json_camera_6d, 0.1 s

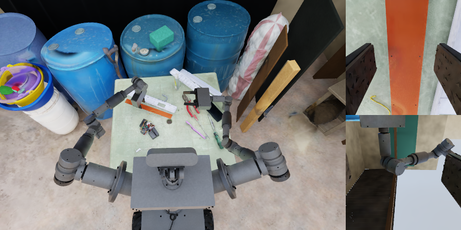R 84 -112 1324, -100 -1 -9, 3 89 -46, 78. L -236 -82 1497, -1 46 89, 36 -83 43, 50. Camera 1326, 0 -46 -89
{"right": {"position": [0.084, -0.112, 1.324], "rotation": [-0.088, 0.464, 0.881, 0.033, 0.886, -0.463], "gripper": 0.078}, "left": {"position": [-0.236, -0.082, 1.497], "rotation": [-0.932, -0.325, 0.160, 0.362, -0.828, 0.428], "gripper": 0.050}}

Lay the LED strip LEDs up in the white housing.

{"right": {"position": [0.084, -0.112, 1.324], "rotation": [-0.088, 0.465, 0.881, 0.033, 0.885, -0.464], "gripper": 0.078}, "left": {"position": [-0.236, -0.077, 1.503], "rotation": [-0.929, -0.332, 0.164, 0.370, -0.825, 0.426], "gripper": 0.050}}
